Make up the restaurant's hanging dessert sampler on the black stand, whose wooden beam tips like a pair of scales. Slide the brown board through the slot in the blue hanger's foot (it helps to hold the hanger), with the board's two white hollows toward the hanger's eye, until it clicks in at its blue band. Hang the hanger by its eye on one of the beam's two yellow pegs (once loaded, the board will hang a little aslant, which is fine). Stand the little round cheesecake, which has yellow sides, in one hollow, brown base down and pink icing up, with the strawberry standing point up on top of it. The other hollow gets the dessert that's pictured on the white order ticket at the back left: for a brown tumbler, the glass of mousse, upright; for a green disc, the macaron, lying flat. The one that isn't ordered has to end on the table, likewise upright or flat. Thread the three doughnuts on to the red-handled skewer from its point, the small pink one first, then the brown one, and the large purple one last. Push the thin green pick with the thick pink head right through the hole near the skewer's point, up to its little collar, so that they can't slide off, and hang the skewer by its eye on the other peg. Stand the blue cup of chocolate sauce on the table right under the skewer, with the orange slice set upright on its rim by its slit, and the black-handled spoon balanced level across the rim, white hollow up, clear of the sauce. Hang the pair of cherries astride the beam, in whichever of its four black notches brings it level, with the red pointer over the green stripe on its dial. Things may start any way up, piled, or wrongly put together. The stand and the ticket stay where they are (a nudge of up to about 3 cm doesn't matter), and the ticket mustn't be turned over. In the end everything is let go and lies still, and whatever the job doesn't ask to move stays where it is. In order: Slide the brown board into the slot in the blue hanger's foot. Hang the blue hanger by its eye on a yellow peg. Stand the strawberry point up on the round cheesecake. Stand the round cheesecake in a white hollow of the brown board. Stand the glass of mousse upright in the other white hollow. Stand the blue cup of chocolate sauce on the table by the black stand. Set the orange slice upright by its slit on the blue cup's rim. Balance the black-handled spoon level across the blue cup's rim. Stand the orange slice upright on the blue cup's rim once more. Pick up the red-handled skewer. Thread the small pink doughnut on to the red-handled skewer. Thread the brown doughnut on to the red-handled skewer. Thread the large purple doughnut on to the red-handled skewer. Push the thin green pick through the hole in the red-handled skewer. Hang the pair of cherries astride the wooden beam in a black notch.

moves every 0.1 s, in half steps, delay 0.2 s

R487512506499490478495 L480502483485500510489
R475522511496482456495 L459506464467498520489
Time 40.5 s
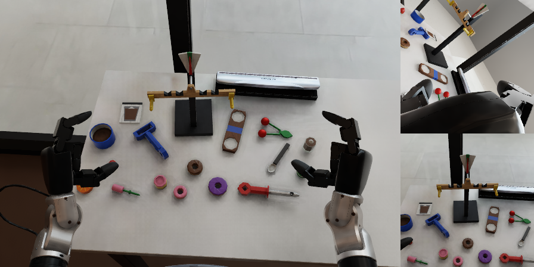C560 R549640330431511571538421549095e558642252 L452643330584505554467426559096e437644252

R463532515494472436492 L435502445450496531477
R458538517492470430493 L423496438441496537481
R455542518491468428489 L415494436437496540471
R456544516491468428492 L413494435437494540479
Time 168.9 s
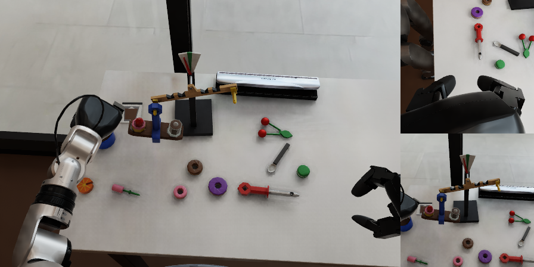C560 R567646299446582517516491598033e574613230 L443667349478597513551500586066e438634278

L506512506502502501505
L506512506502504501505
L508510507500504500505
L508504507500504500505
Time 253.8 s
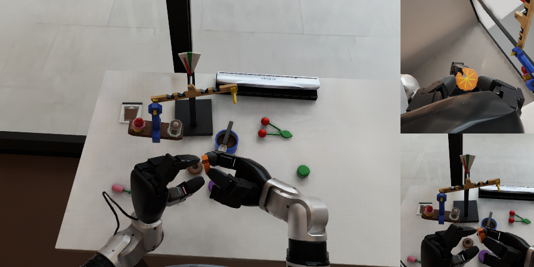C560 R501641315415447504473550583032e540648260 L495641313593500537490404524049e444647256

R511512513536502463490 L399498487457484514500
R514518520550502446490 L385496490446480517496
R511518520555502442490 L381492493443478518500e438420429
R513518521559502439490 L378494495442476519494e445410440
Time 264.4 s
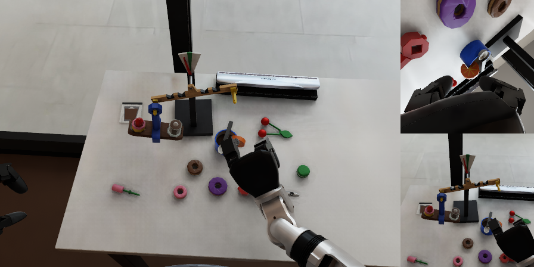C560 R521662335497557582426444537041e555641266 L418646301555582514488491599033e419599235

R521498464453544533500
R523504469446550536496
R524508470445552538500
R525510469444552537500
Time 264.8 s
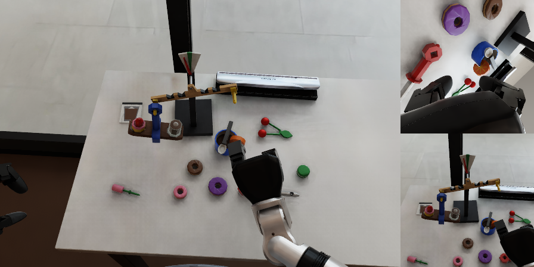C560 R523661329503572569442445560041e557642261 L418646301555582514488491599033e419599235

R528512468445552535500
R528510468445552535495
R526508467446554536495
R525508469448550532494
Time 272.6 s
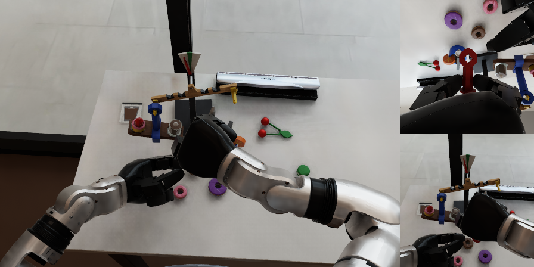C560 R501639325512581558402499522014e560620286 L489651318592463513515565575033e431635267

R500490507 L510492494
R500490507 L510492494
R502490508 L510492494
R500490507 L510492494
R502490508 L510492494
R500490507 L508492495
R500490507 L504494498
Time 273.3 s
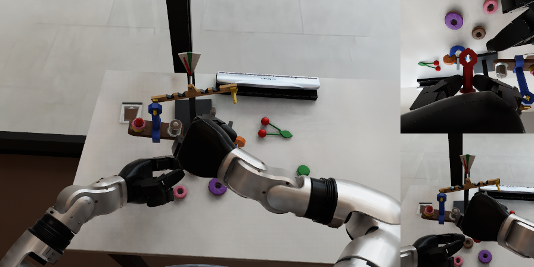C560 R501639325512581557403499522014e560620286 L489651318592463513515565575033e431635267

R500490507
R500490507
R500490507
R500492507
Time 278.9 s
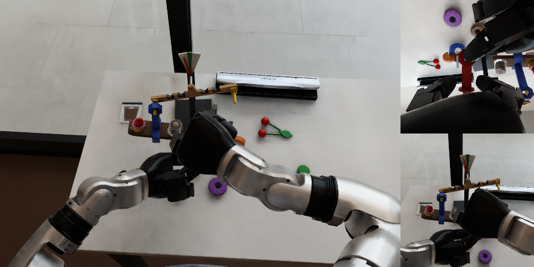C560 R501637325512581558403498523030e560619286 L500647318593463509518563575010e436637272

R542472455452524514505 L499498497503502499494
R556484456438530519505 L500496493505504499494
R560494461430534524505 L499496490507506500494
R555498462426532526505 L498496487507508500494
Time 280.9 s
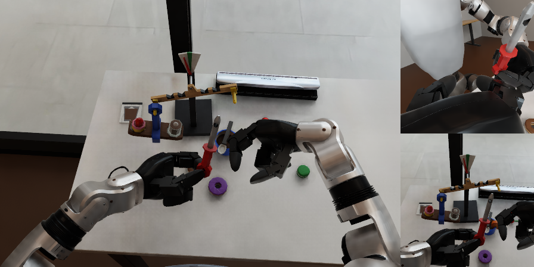C560 R516640313435513425427518566031e560629278 L500644313590458489533550580010e433636270

R465506547444514553500
R467506544448514548500
R483506525467510529500
R498504511483506513500
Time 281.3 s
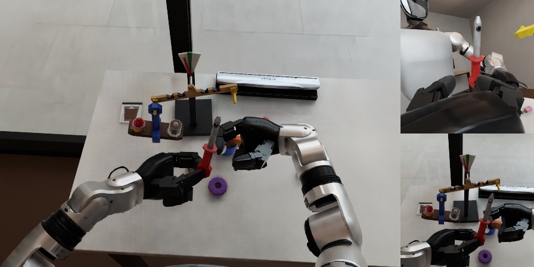C560 R509640321433466434427517566031e549631285 L500644313590459489532550580010e433636270

R504502500
hold
hold
hold
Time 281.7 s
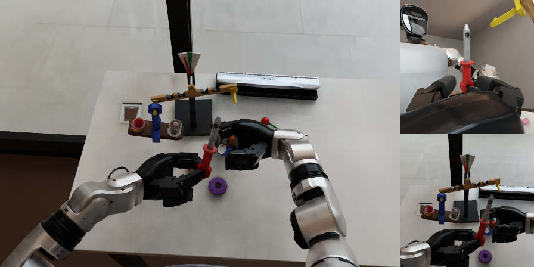C560 R508641323434453442428518567031e544631287 L499644313591459489532550580010e433636270

R492494490
R482488483
R476482477
R477480480
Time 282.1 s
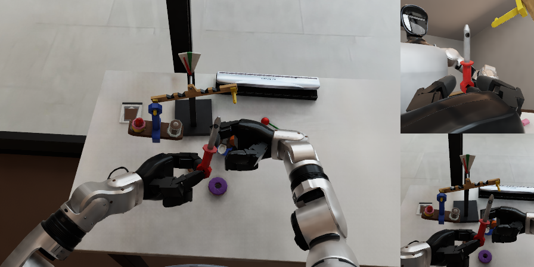C560 R508641323434453442428517568031e545631287 L499644313591459489532550580010e433636270

R480484483
R487490490
R489492491502498501500
R490492489
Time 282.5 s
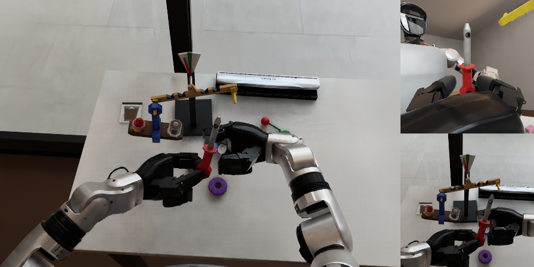C560 R504638320434453441428517567031e547635283 L499644312591459489532550580010e433636270

R488492488
R488492488
R490494489
R495496492
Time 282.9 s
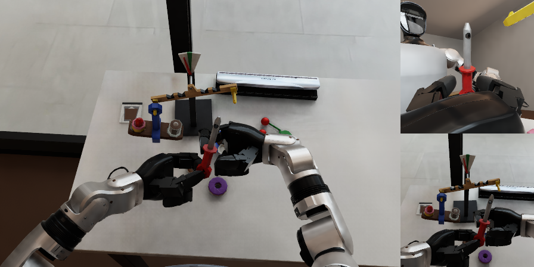C560 R502637318434453441428516567031e547635282 L499644312591459489532550580010e433636270

R498498496
hold
hold
R498500499498498499468
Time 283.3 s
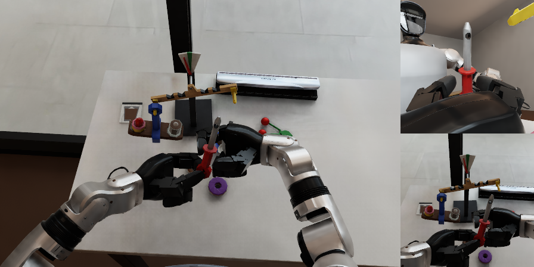C560 R501636317435453441428516567031e547636281 L499644312591459489532550580010e433636270

R498500499498498499468
R498500499500498500478
R498500499500500500489
R498500499500500500489
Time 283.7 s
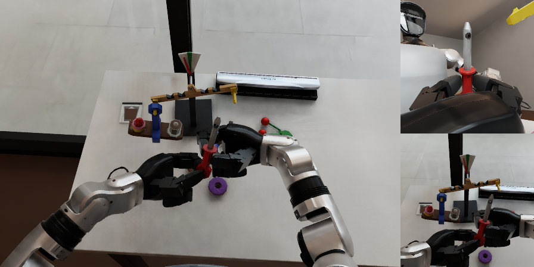C560 R501636317435453441427517567015e547636281 L499644313591459489532550580010e433636270

R498498499500500500489
R499500497
R499500497
R501500498
R500500500
L500500500500500500525
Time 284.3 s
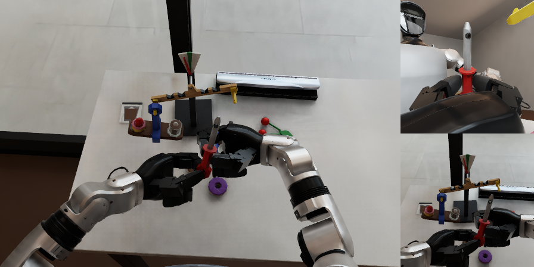C560 R501636317434453441428517567015e547636281 L499644313591459489532550580010e433636270

L500500500500500500525
L500500500500500500519
L500500500500500500513
L500500500500500500510
L500500500500500500508
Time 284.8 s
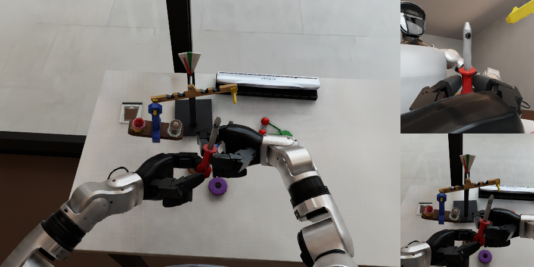C560 R501637317434453441428517567015e547636281 L499644312591459489532550580021e433636270

L500500500500500500506
L500500500500500500505
L500500500500500500505
L500500500500500500505
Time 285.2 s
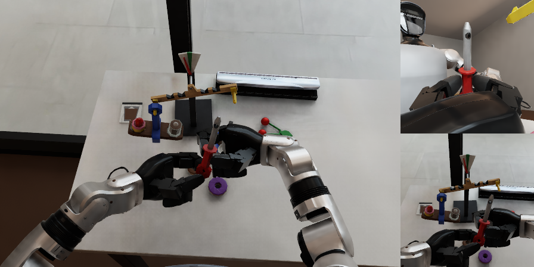C560 R501636317434453441428517567015e547636281 L499644312591459489532550580025e433636270

L500500500500500500505
L500500500500500500505
L500500500500500500505
L500500500500500500505
L479508504500500500505
L458518505500500500505
L448524509508502510505
L454524508518508517505
R509518493505508491490 L477516503532516533505
R518538490511516481490 L496510500543522546505
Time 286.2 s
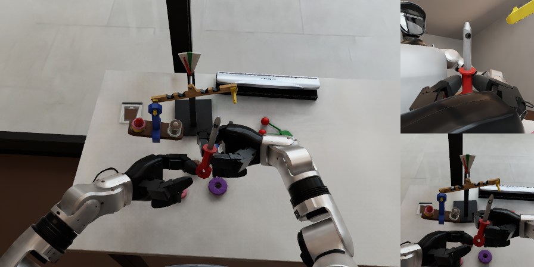C560 R501636317435453441427517567015e548636281 L493647313591461487533549581025e431634269

R524554486516522472490 L509506496550526553505
R526558487517524471490 L511508493551528555505
R526560487518526469490 L509512496551526555507
R528560488518526469490 L507512500550524557507
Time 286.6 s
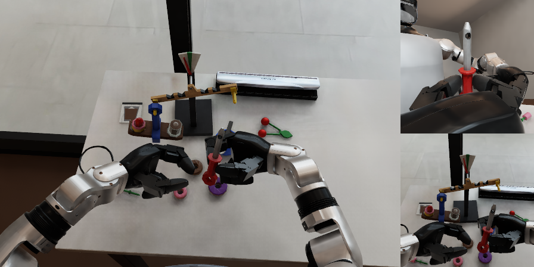C560 R504643315425463445436521574015e551638276 L492648313594491467534536587025e429629272

R528554488519524472490 L506514506553524556508
R527552490518524473490 L506516510552524558507
R517534494513516482490 L505520519553524556508
R510516499506508490490 L505520524553524556508
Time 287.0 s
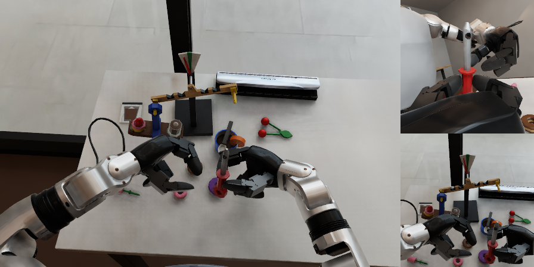C560 R509653313413482454451523584015e554641269 L495648313584532455540520589028e430623278

R506504501503502495490 L506522529553524556509
R504504500 L506522534553524556508
R504504500 L506526541553522556510
R504504500 L503526546553522556509
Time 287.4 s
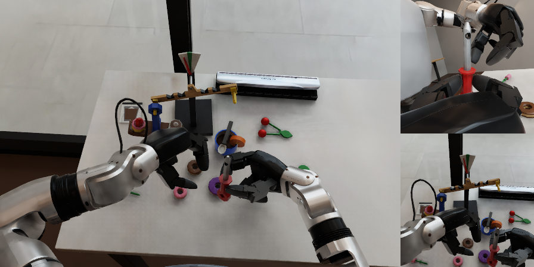C560 R510656312411488457455522587015e555641266 L497650316559569459551507586031e435618286

R504504500 L502526552554522557512
R504504500 L500526556554522557510
R504504500 L499524553552520554512
R504504500 L497520552552518549510
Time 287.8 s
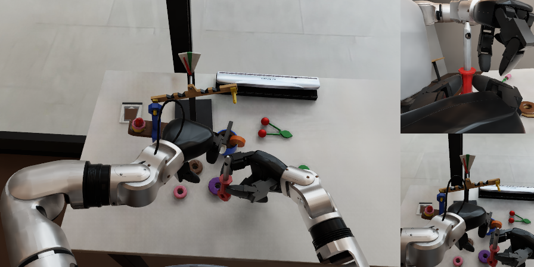C560 R510656312411488457455522587015e555641266 L500654322527593476565500576036e443613294

R504504500 L496510539535510532509
R503502499 L493502528520504517507
L492494521510498503506
L497490517509498501506
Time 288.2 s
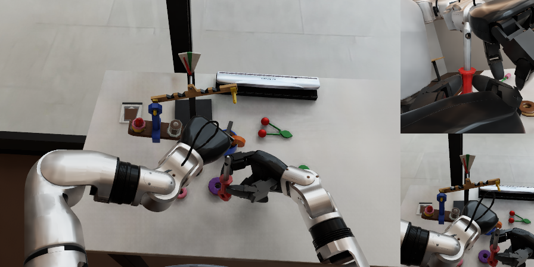C560 R510656313410489457456522587015e555641266 L501658327502600496574501568041e451611297

L500488516507498500506
L498488515507498500506
L498490515507498500505
L498488515507498500505
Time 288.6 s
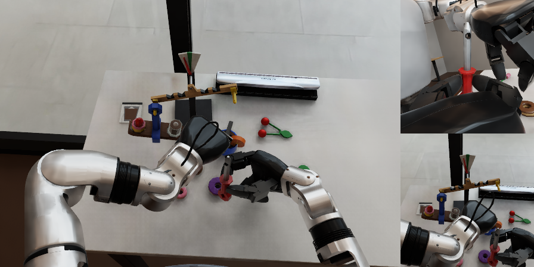C560 R510656312410489457456522587015e556641266 L500658327501600497574502568042e451611297

L499488518507498500505
L500490516507498500505
L500490516507498500505
L498488515507498500505
L498488515507498500505
L498490515507498500505
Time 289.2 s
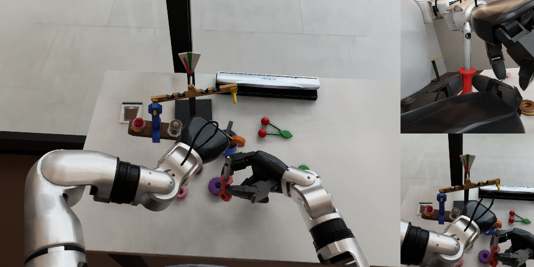C560 R510656312410489457456522587015e556641265 L500659327500600497574502568043e451611297

L500488516507498500505
L500488516507498500505
L500490516507498500505
L501490514507498500505
L501488514507498500505
L501488514507498500505
L498488515507498500505
L500488516507498500505
L500488516507498500505
L500488516507498500505
L501488514507498500505
L501488514507498500505
L500490512507498500505
L500492512507498500505
L501492510505498499505
L501492510505500499505
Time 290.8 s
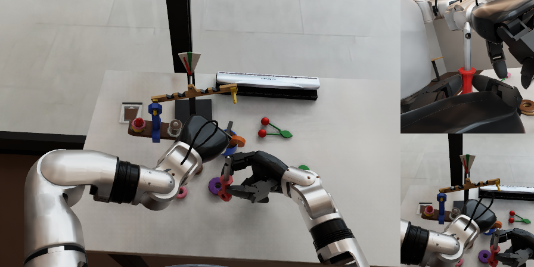C560 R510656312410489457456522587015e556641265 L500658328500600498573501568043e451610297

L501492510504500500505
L501494510504500500505
L499494509504498500505
L499494509504498500505
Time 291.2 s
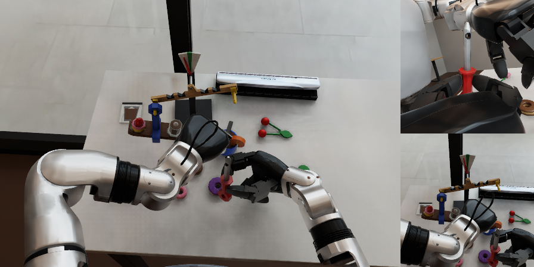C560 R510656312410489457456522587015e556641265 L500658328500600498573501568043e451610297

L500494507504500500505
L499494509504500500505
L499494509504500500505
L499494509504500500505
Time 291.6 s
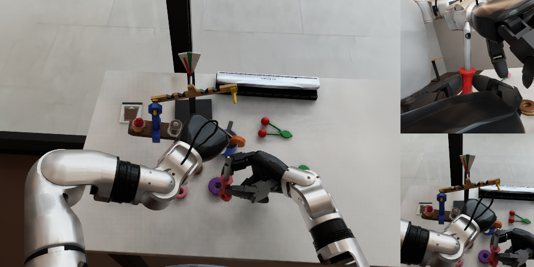C560 R510656312410489457456522587015e556641265 L500658328500600498573501568043e451610297

L499494509504498500505
L499494509504498500505
L500494507504498500505
L500494507504500500505
L500494507503500499505
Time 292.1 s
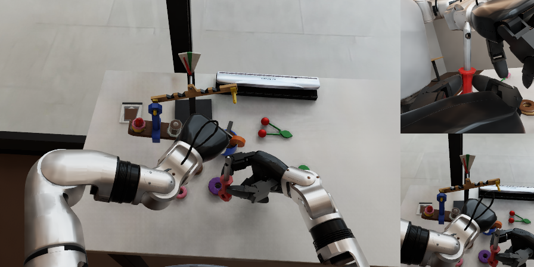C560 R510656312410489457456522587015e556641265 L500658328500600499573501568043e451610297

L499496506503500499505
L499496506503498499505
L499494506503498499505
L499494506503498499505
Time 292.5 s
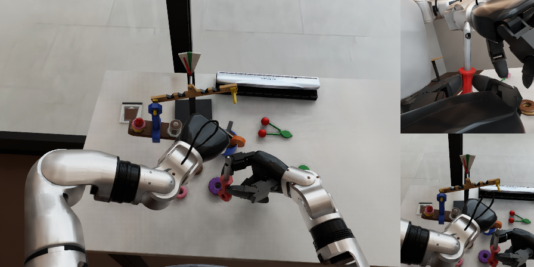C560 R510656312410489457456522587015e556641265 L500658328500600499574501568043e452610297

L499496506503498499505
L500496507503498499505
L500496507503498499505
L499496506503498499505
L500496504503500499505
L482510487503500499505
L463524472503498499505
L449534456503498499505
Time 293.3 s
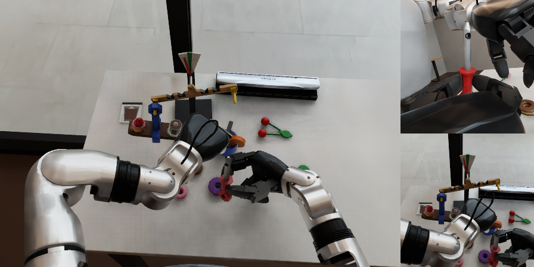C560 R510656312410489457456522587015e556641265 L500658328500600499573500568043e451611297

L454534457503500499505
L460528462504502500505
L476518477504502500505
L484520484503502499505
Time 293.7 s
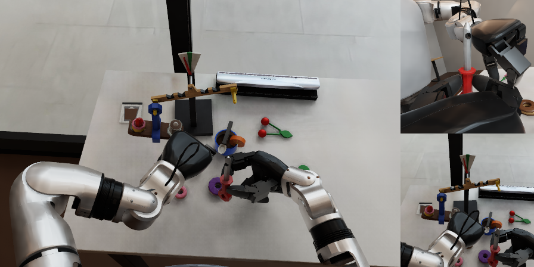C560 R510656312410489457456522587015e556641265 L492664321501600499572500569043e445614294

L487524487502500501505
L485526486502500501505
L489520491502500501505
L493518496502500501505
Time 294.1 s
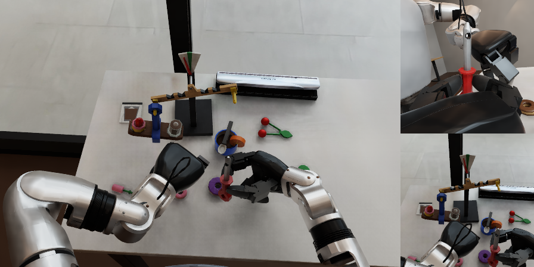C560 R510656312410489457456522587015e556641265 L489668318501600499573500569043e442616292

L495518501502500501505
L497518501502500501505
L500520500502502501505
L500520500502502501505
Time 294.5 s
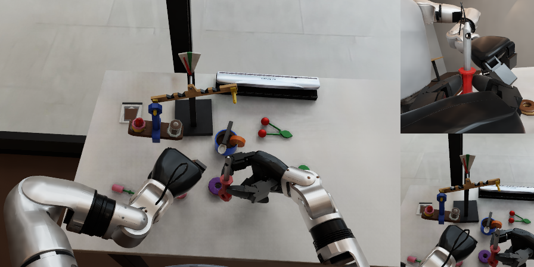C560 R510656312410489457456522587015e556641265 L487671317501600500572500569043e442618291

L500518500500500500505
L500510500500500500505
L500504500500500500505
L500502500501500498505
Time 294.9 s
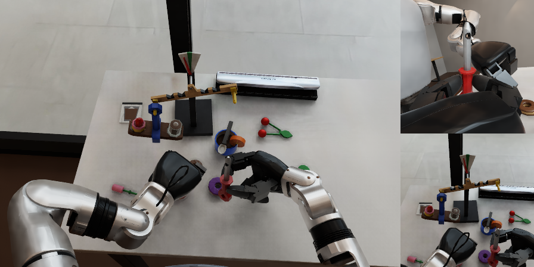C560 R510656312410489457456522587015e556641265 L487673317500600500573500569043e442620291

L500502500500500500505
L500502500500500500505
L500502500502500501486
L500502500502500501486
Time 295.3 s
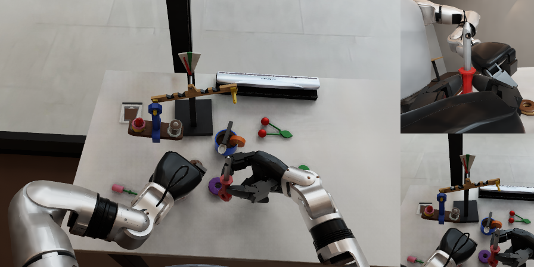C560 R510656312410489457456522587015e556641265 L488674317501600500573499569043e442621291

L500502500502500501460
L498502499500500500464
L498502499500500500478
L498502499500500500478
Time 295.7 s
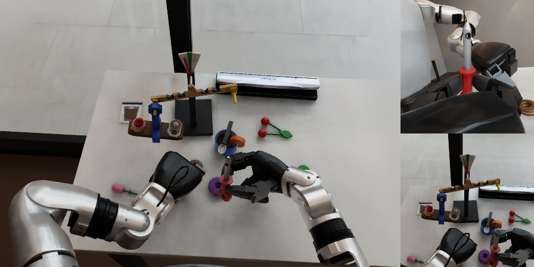C560 R510656312410489457456522587015e556641265 L488674317501600500573499569026e442621291

L498502499500500500478
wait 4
R502500501498500499490 L500478500
R502500501497500498490 L500452500
L510422499498512499490
L520410498495522497490
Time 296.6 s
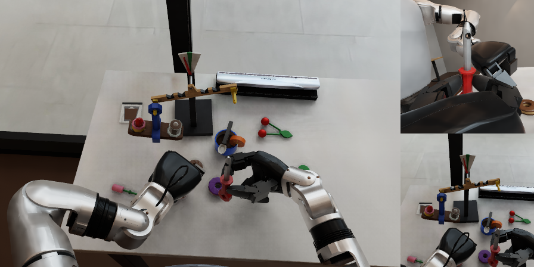C560 R510656312410489457456522587015e556641265 L487673317501600500573500569026e442620291

L533396496489538496490
L545390491484546495490
L548382493482552494490
L550380494483552493490
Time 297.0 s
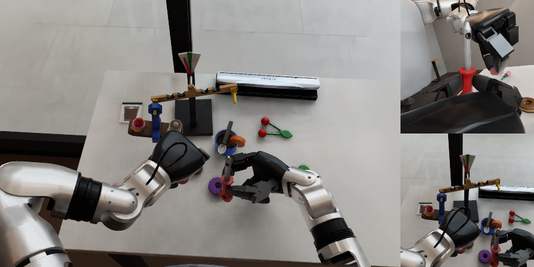C560 R511657312410490458457524587015e556641265 L489658319501600500579499561026e439608292

L553394501482558492490
L562406502478568490490
L568430503477574489490
L568444507477576489490
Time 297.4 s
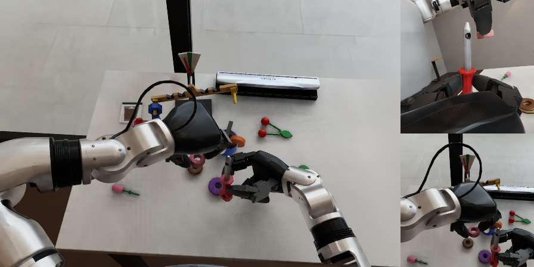C560 R511656313410489458456524587015e556641266 L499636319502599489596501529026e439595291

L551472504481562489490
L536490502485544489490
L515494502493520491490
L508492502497508494490
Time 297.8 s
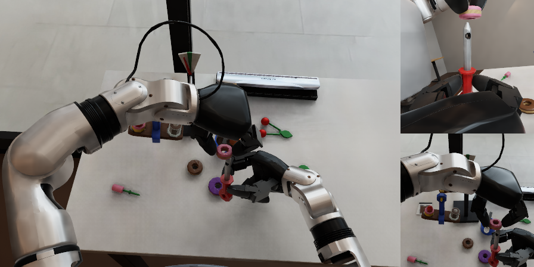C560 R511656313410489458456524587015e556641266 L509631319498597477599500489026e451596297

L501488505
L505488503
L506490501
L507490500
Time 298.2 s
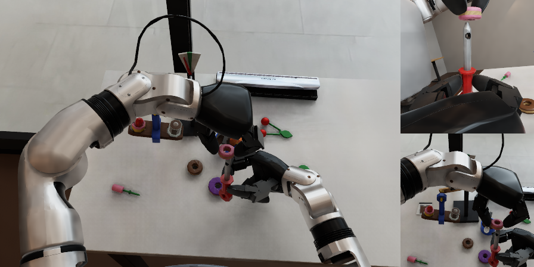C560 R511656313410489458456524587015e556641266 L510631320497597474598498480026e454597299

L507490500
L507488500
L507488500
L507488500
L507488500
L507490500
L507490500
L504490500
L504490500
L504490500
L504490500
L504492500
L504492500
L504492500
L504492500
L504492500
L504492500
L504494500
L503496499
L503496499
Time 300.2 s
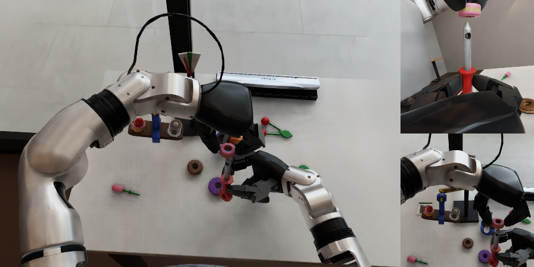C560 R511656312410489458456524587015e556641266 L511631320499596474598496481026e455597299

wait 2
L501504498
L500510496
L501514494
L499516495
L498518496
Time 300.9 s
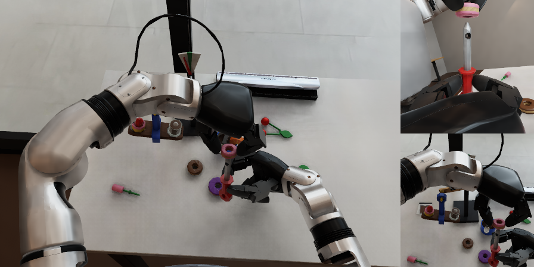C560 R511656312410489458456524587015e556641266 L511631319500596473598495481026e454598299

L498520496
L497520498
L497518498
L497518498
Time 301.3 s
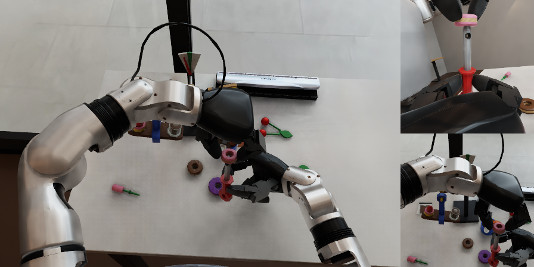C560 R511656312410489458456524587015e556641266 L511633318500596473598494480026e454599299

L498520496
L498522496
L498518496
L498518496
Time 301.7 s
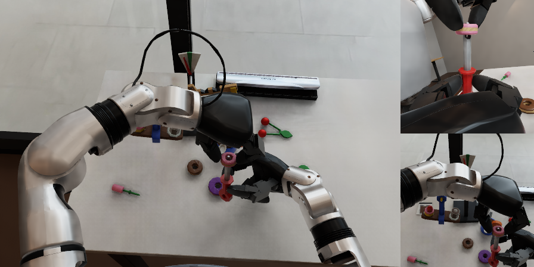C560 R511656312410489458456524587015e556641266 L511636318500596473598495481026e453600298

L498520496
L498522496
L498518496
L498518496
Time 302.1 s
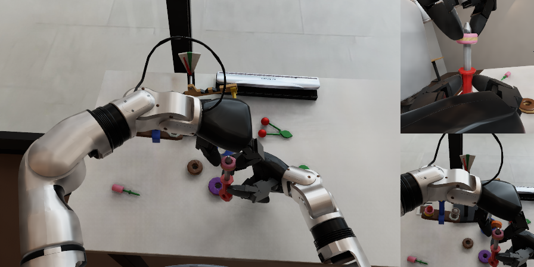C560 R511656312410489458456524587015e556641266 L511639317500596473598494481026e453601298

L498520496
L498522496
L499520495
L499520495
